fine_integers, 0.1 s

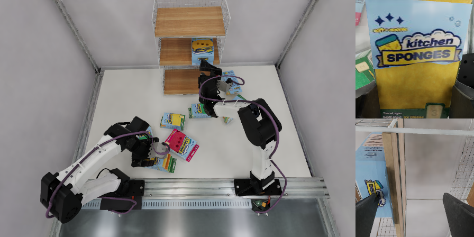R 519 -87 226, 98 -21 -1, -2 -1 -100, 85. L 112 182 107, -8 -41 -91, -99 14 2, 68. Camera -158 15 939, 49 3 -87, 0 -100 -4
51892,-8710,22562,-11219,13698,-13722,8546,11224,18212,10717,18310,-20887,3780,6788

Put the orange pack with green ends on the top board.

52260,-8381,23537,-11244,13657,-13638,8579,13478,16629,11882,17717,-21262,4775,2826
